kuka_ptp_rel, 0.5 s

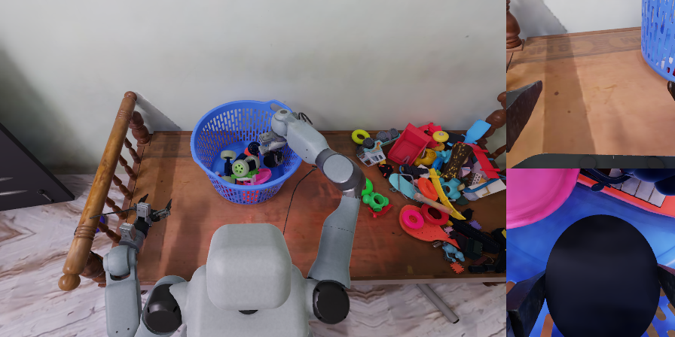R joints -134 -74 81 54 37 -5 -69, 658 -130 75, 10 5 -99, 92 38 11, 86. L joints 97 -64 -73 -133 -37 36 26, 422 354 150, 94 -21 -27, -21 -98 0, 101. Camera -100 9 1152, 55 -3 -84, -2 -100 3

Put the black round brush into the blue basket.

R: PTP_REL {A1 -2.13, A2 -0.21, A3 -0.38, A4 -0.25, A5 -0.45, A6 0.01, A7 2.03}
R: GRIP(44.7)
